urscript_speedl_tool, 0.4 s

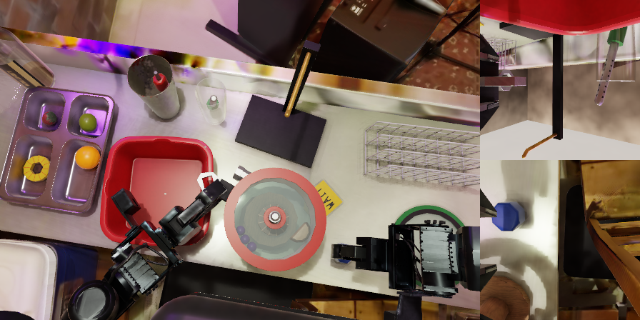R 213 710 -22, -32 95 2, -94 -31 12, 50. L -40 664 95, 73 -2 68, -2 -100 -1, 42. Camera 802, 0 97 23, 100 0 0

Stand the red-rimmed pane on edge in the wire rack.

speedl(in_tool([-0.067, 0.045, -0.104, -1.51, 0.02, -0.02]), a=5) # right
rq_move(170) # right
speedl(in_tool([0.000, 0.002, 0.000, 0.00, 0.00, 0.00]), a=5) # left
rq_move(255) # left
